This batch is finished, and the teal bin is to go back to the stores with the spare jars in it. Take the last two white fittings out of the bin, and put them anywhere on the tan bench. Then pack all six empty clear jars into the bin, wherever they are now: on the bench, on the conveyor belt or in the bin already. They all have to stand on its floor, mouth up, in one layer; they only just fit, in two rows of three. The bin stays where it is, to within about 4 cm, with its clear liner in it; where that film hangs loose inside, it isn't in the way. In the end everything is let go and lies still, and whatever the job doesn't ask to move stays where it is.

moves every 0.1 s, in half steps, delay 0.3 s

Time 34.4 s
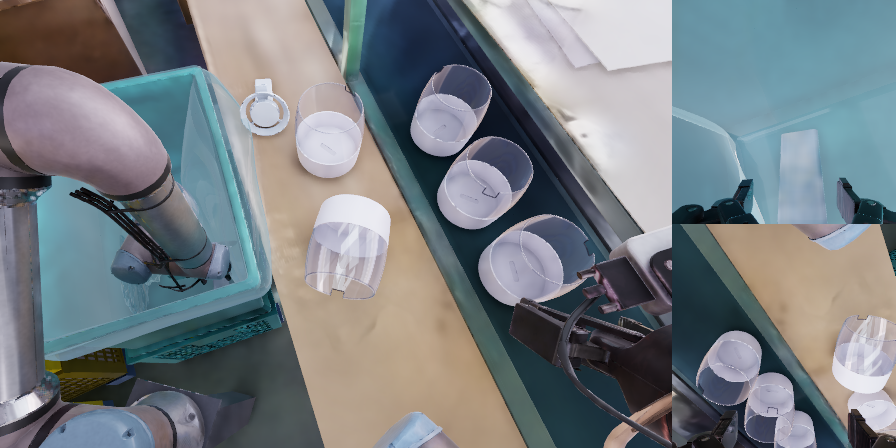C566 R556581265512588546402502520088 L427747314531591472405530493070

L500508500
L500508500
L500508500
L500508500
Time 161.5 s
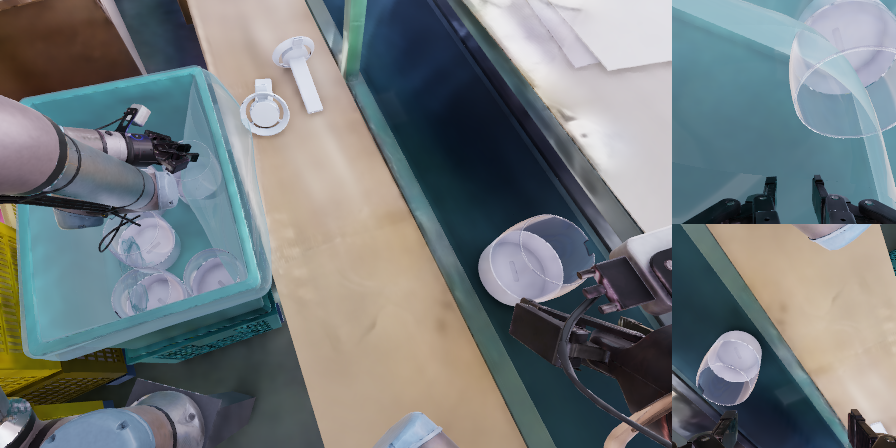C566 R556581265512588546402502520088 L416688383557568546434504575032

L562330469504498515500
L556374471504498513500
L576388461504496520500
L593398454505494524500
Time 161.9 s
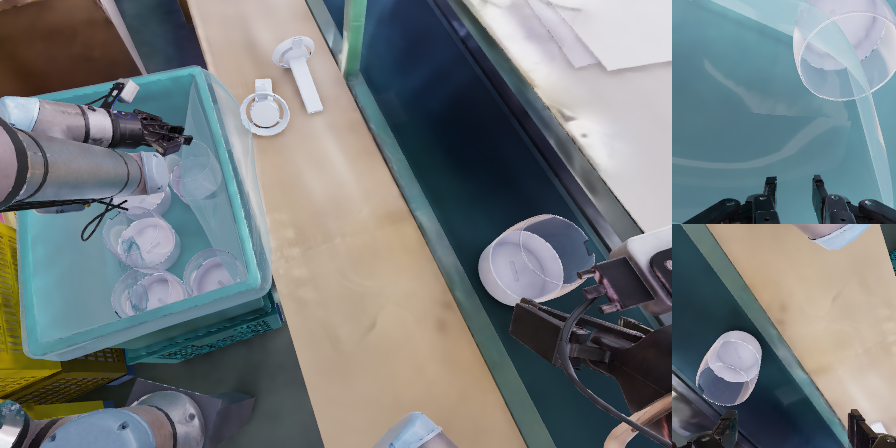C566 R556581265512588546402502520088 L418672383557568547434503575032

L613398444508494529500
L627394436510494533500
L601420447507494525500
L570444463505496517500
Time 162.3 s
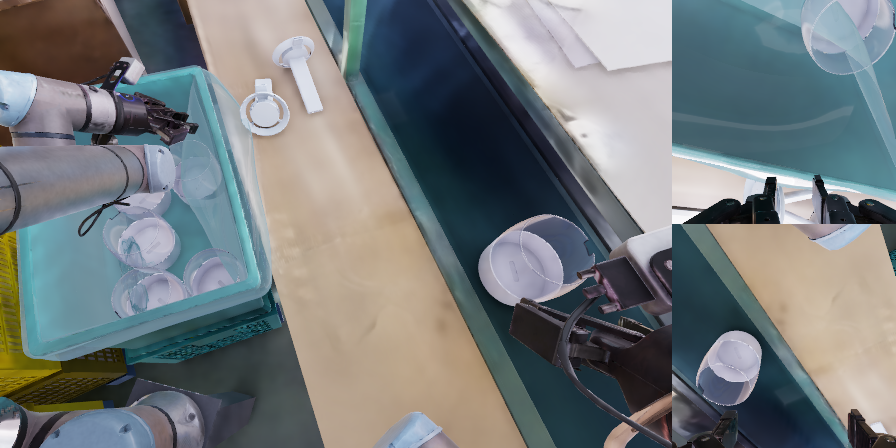C566 R556581265512588546402502520088 L428654378550572549433496574032

L539470478503498510500
L519486488
L509494495
L503498497
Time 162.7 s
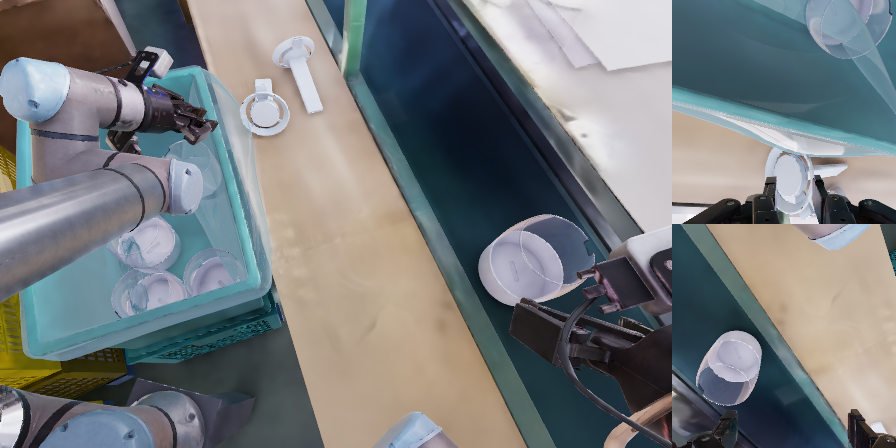C566 R556581265512588546402502520088 L440644372541575552433486573032

hold
hold
hold
hold
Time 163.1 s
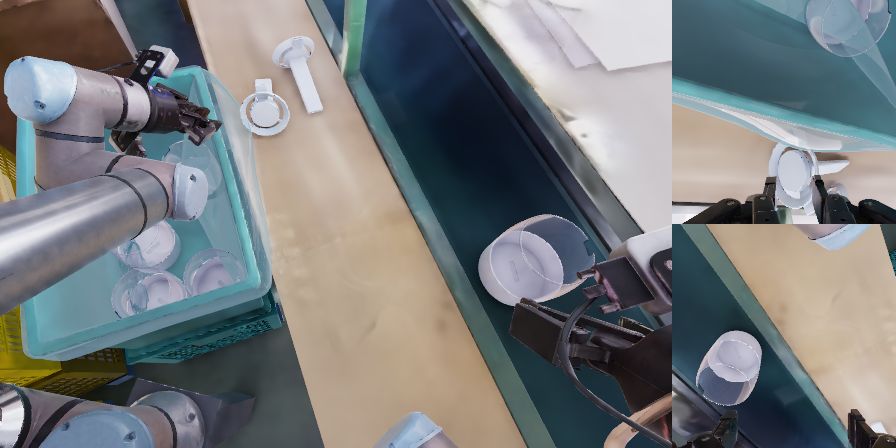C566 R556581265512588546402502520088 L442642371539575553433485572032

L509500504
L538500510500502500500
L584498517500506500500
L643494525502512499500
L703490526501516498500
L762488519501520498500
L718490511501516498500
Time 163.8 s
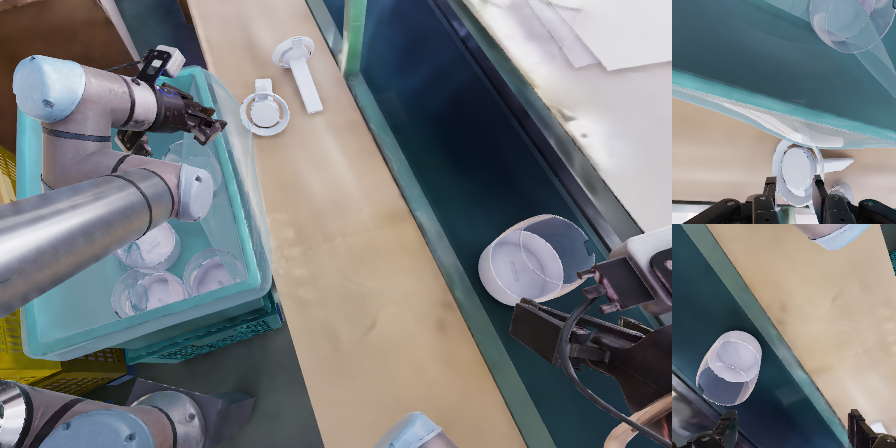C566 R556581265512588546402502520088 L446642371540576552433485573032

L757488496501518498500
L796486472503522495500
L744488472503518495500
L788486445502520493500
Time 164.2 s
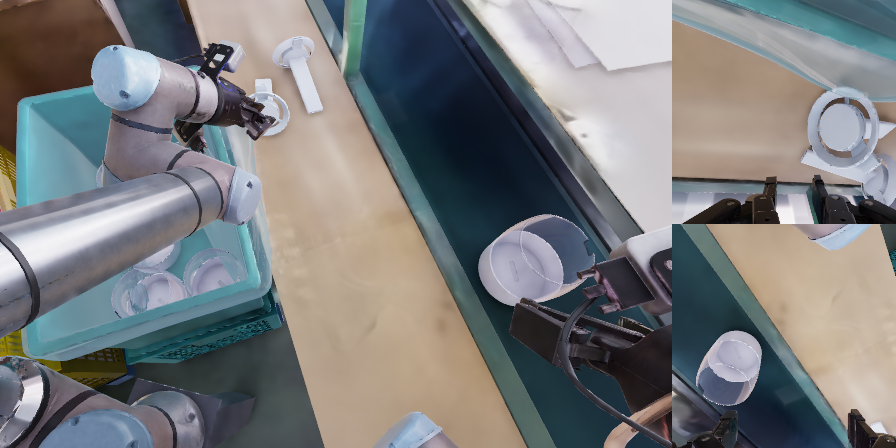C566 R556581265512588546402502520088 L472641374544575549439485578032

L713488452501516496500
L761486422502518493500
L698488436501514496500
L747486399502518491500
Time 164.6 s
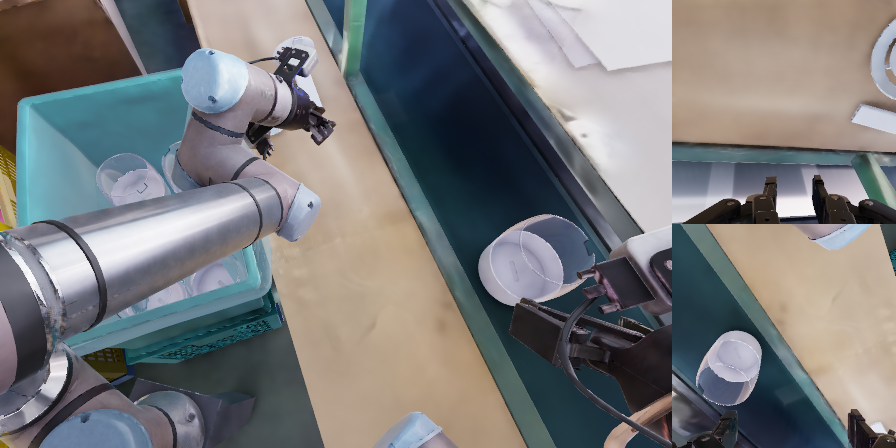C566 R556581265512588546402502520088 L504640371549574546445486582032

L689488418500514494500
L734486380502516491500
L678490404500512494500
L713486367500516492500
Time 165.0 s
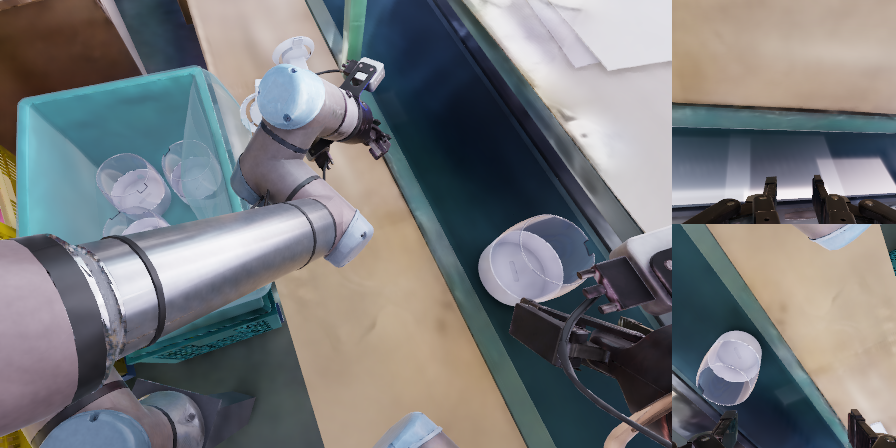C566 R556581265512588546402502520088 L531638362554572543450486586032

L731484337499518490500
L689488362500516492500
L691486342499516490500
L676488340499514490500
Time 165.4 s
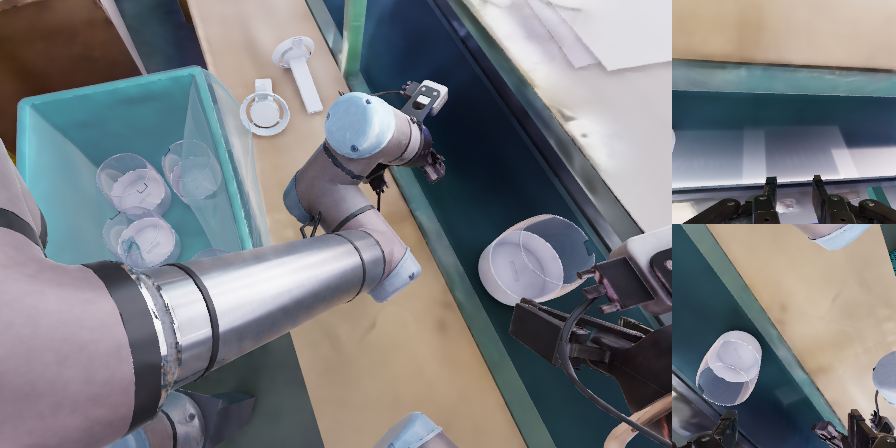C566 R556581265512588546402502520088 L556637349559571539455488589032

L659488345499514490500
L627490371498510492500
L584492411498508494500
L551496447
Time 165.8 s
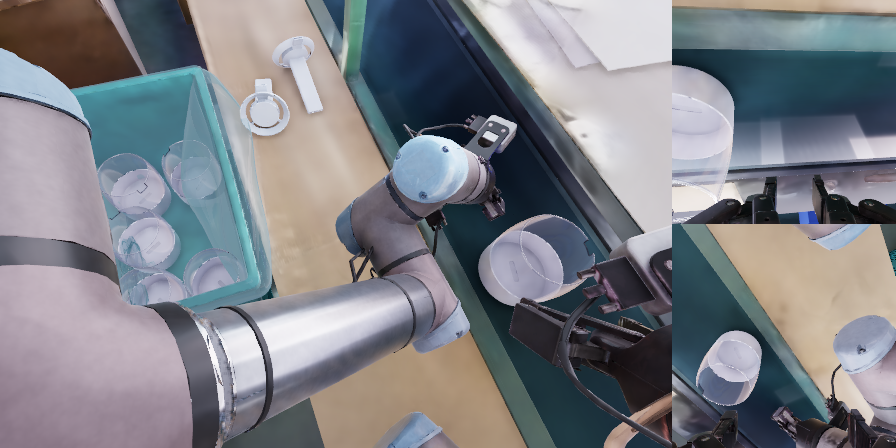C566 R556581265512588546402502520088 L579635330564568535461490591032

L528498473
L515498487
L507500494
L503500497
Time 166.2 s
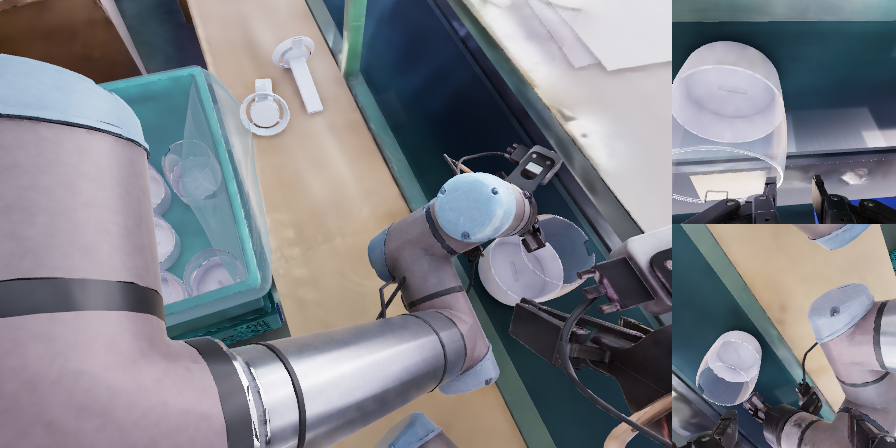C566 R556581265512588546402502520088 L591635318567567532464491593032

L502500499
hold
hold
hold
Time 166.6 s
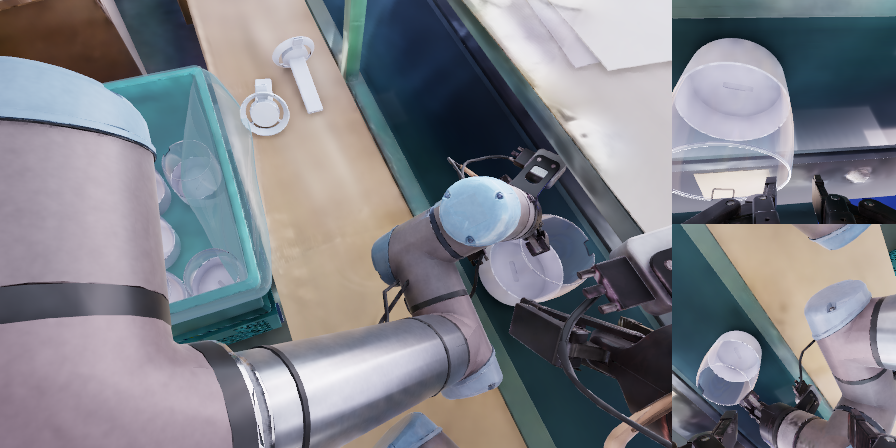C566 R556581265512588546402502520088 L592635317567567532465492593032

L522520510
L560562528
L580586537502500501500
L568576534
L549556525
L525534516
L513518509
L504508507
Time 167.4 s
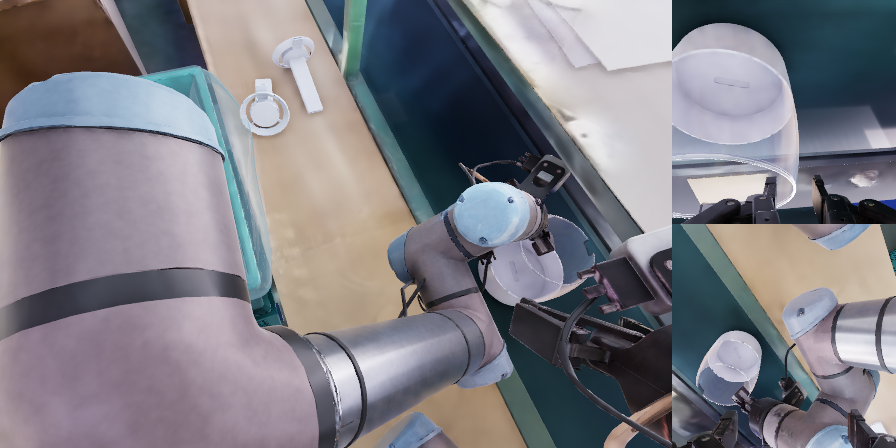C566 R556581265512588546402502520088 L600642320567567532465491593032

L501504504
hold
hold
hold
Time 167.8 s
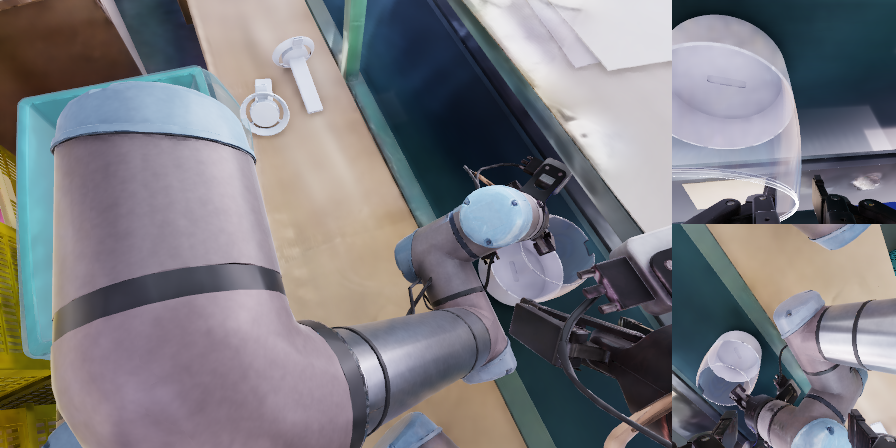C566 R556581265512588546402502520088 L603645321567567532465491593032

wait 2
L500498500500500500468
L500498500500500500468
L500498500500500500468
hold
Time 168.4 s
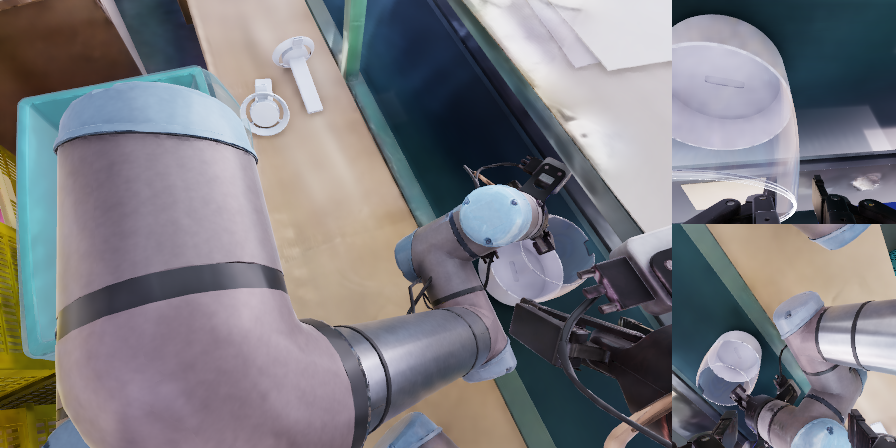C566 R556581265512588546402502520088 L603646321567567532465490593032

L500498500500500500482
L500498500500500500492
L500498500500500500492
L500498500500500500492
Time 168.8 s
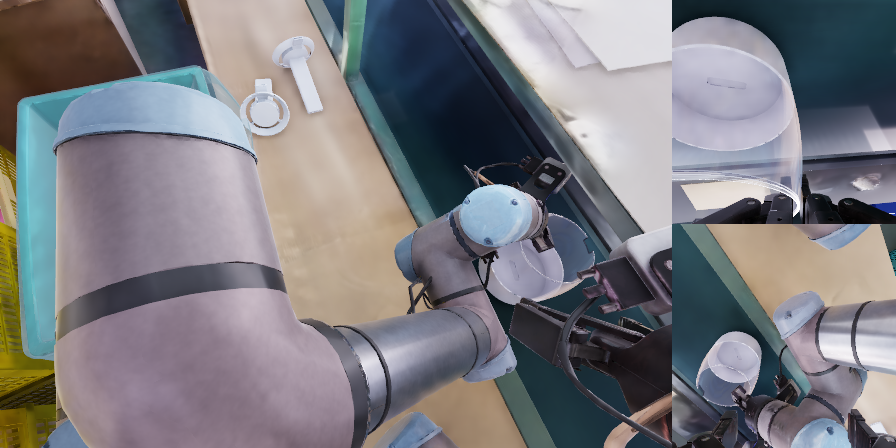C566 R556581265512588546402502520088 L603645321567567532465490593008

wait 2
L495496497
L491494496
L481488491
L471482488
L460474483
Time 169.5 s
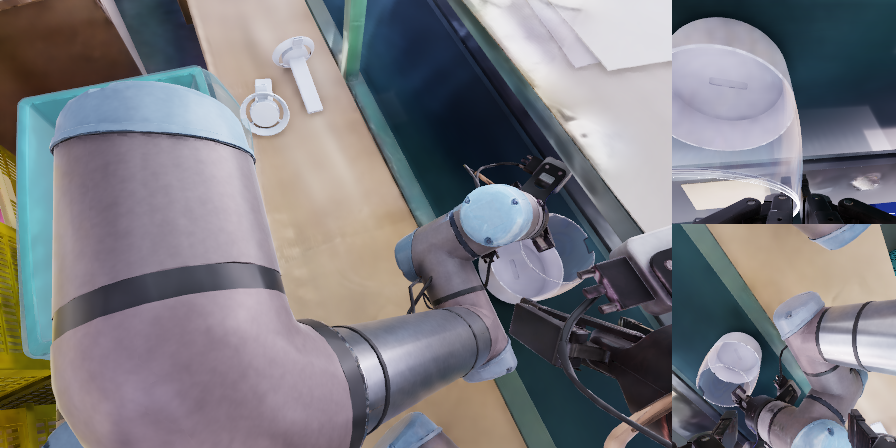C566 R556581265512588546402502520088 L603645321567567532465490593008

L450466477
L459472481
L470480484
L483490490
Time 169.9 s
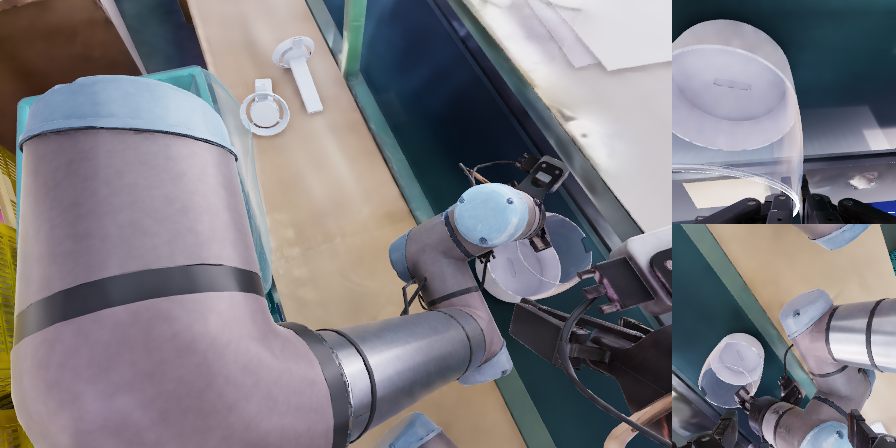C566 R556581265512588546402502520088 L599643321567567532465490593008

L492496494
L496498495
hold
hold
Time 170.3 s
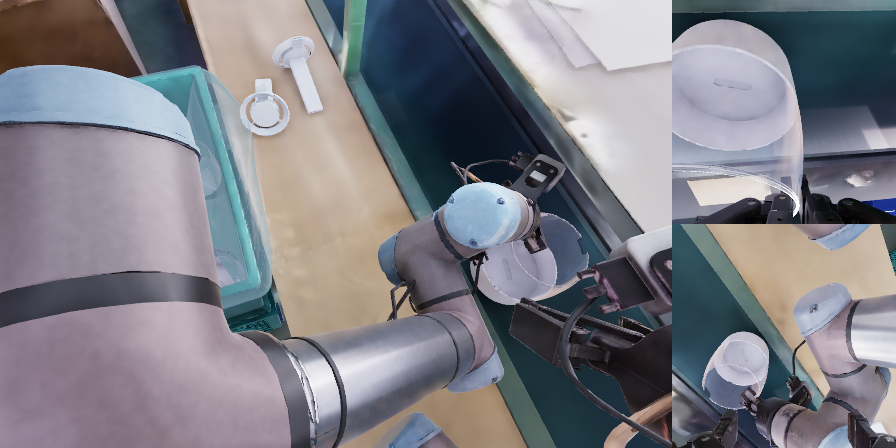C566 R556581265512588546402502520088 L595640319567567532465490593008

hold
hold
hold
hold
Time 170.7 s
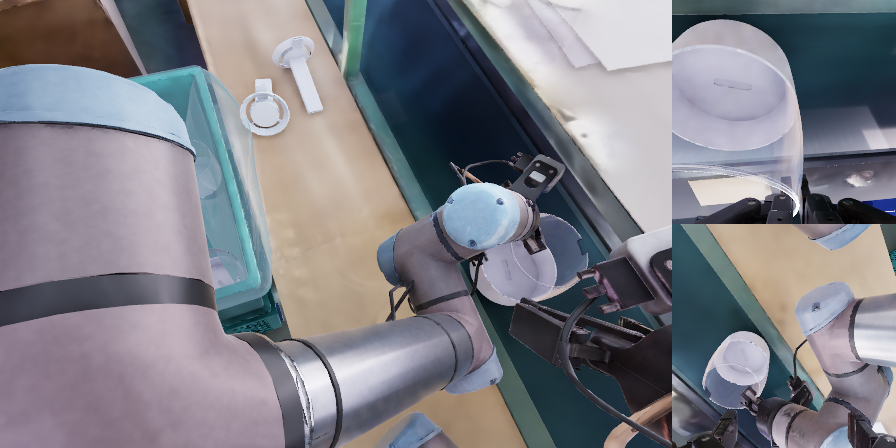C566 R556581265512588546402502520088 L595640318567567532465490593008

hold
L484496511498500499492
L437484535495502497492
L369466563490504495492
L292444586485508490492
L314450571487508491492
L265438566485510486492
L230428547486512481492
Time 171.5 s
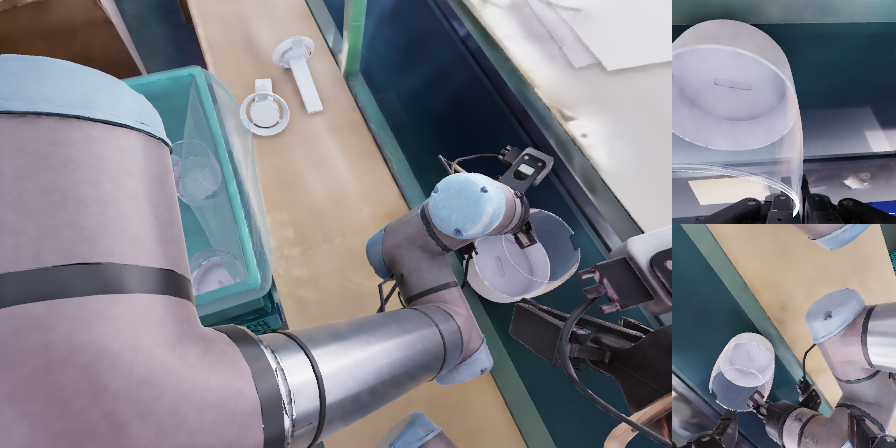C566 R556581265512588546402502520088 L588638322568567530465493594008

L278440533491510482492
L254432514491510478492
L256432492493510477492
L309446487496508480492
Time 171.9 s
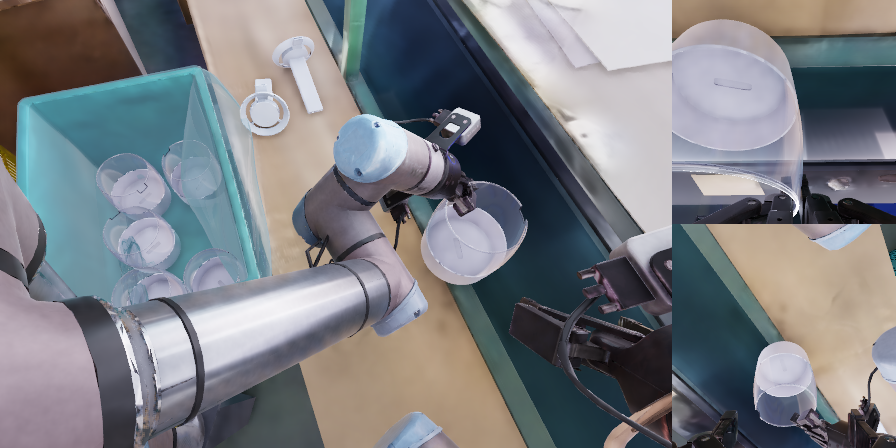C566 R556581265512588546402502520088 L561631330572565523469500595008

L322450475496506480492
L363462473499506484492
L405474480499504490492
L440482486500502494492
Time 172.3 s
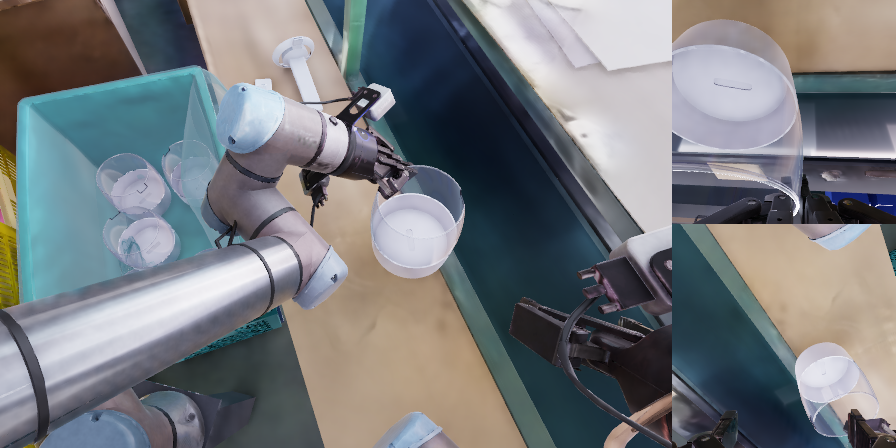C566 R556581265512588546402502520088 L536624331578560519473506596008

L467490493
L482496497
L491498498
L496500499
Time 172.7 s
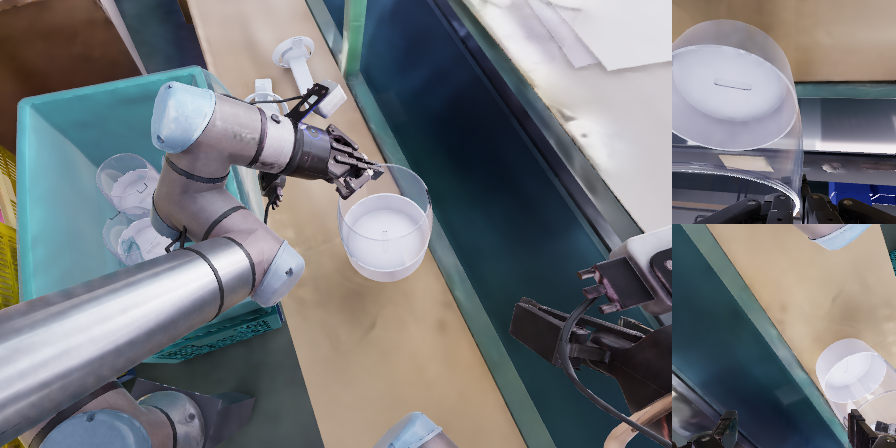C566 R556581265512588546402502520088 L520619328582555517475508597008

hold
hold
hold
hold
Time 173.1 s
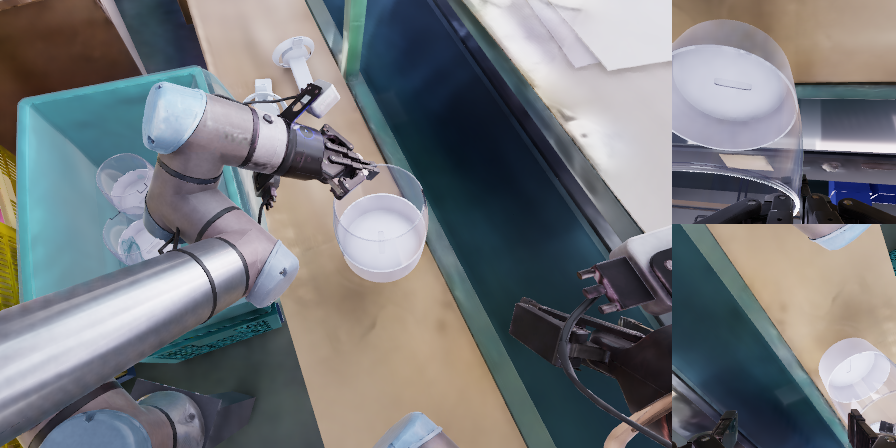C566 R556581265512588546402502520088 L519619328582555517475508597008

hold
L479496514504496501492
L417484549517484508492
L322470590535466519492
L216456618551448533492
L248462599544454531492
L306472569534466523492
L256468557537458533492
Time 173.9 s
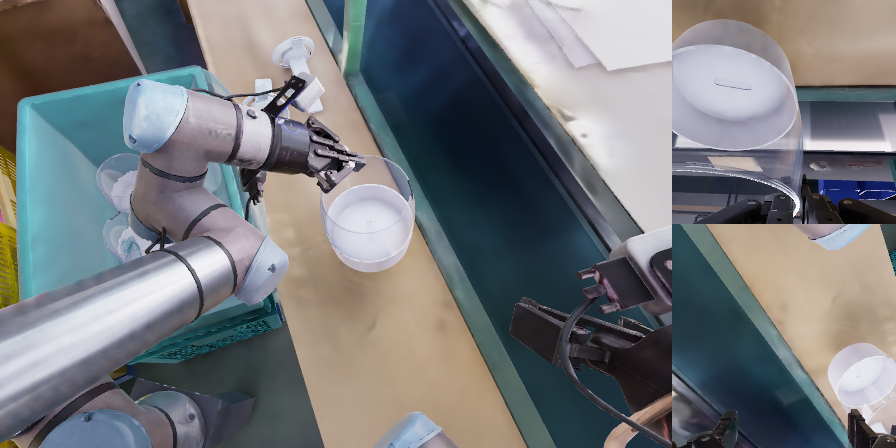C566 R556581265512588546402502520088 L510617333579556525469501595008

L190462543541448546492
L230468531535454542492
L292476517526466532492
L272476498523462537492
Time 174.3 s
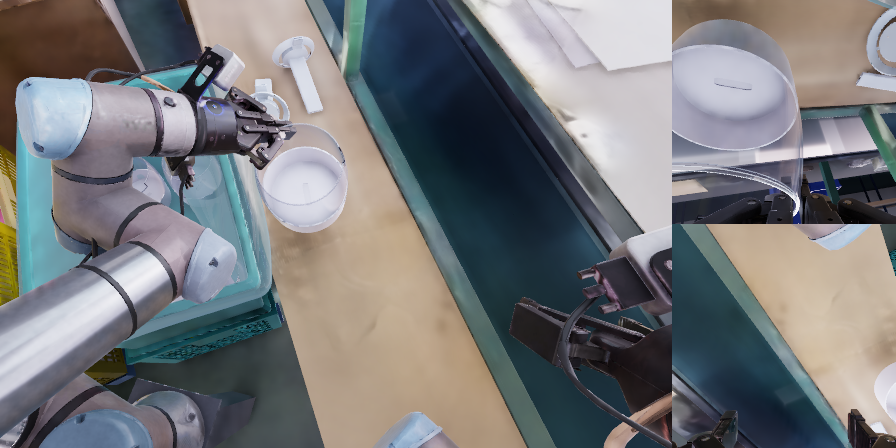C566 R556581265512588546402502520088 L484614343568558546455483588008

L263476480522460541492
L276478474519462538492
L330484475513472530492
L392490481508482521492
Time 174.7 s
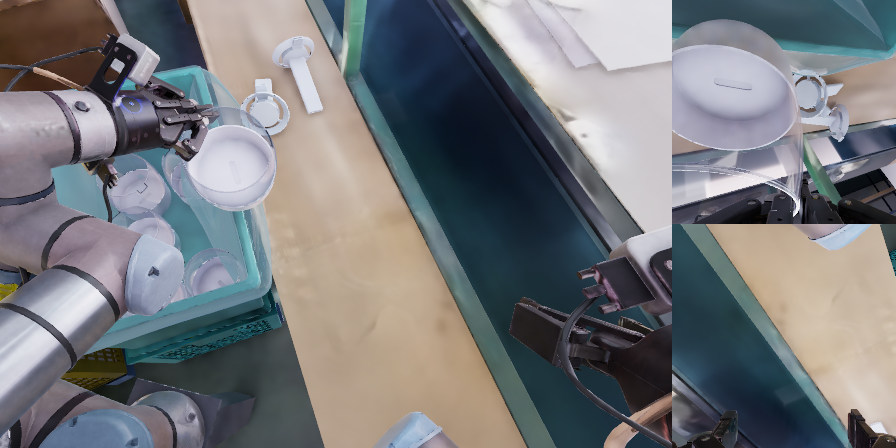C566 R556581265512588546402502520088 L450609347546559566444461573008

L442496488503490512492
L471498494502494506492
L487500498
L494500500
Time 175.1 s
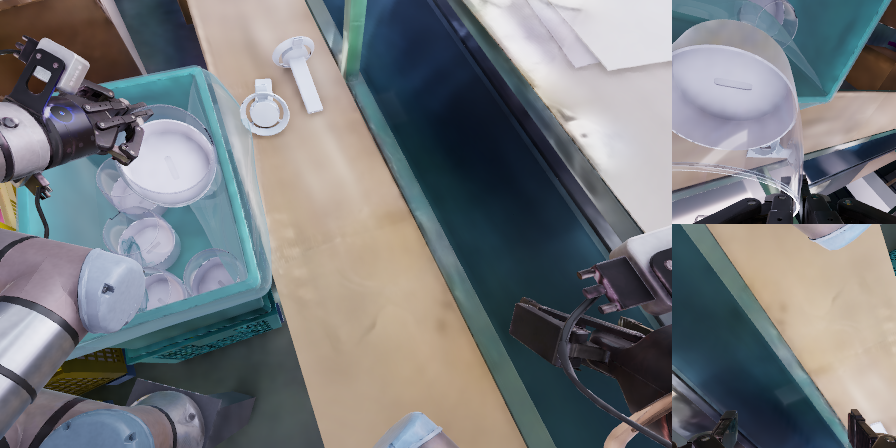C566 R556581265512588546402502520088 L428607344529559575442449563008

hold
hold
hold
hold
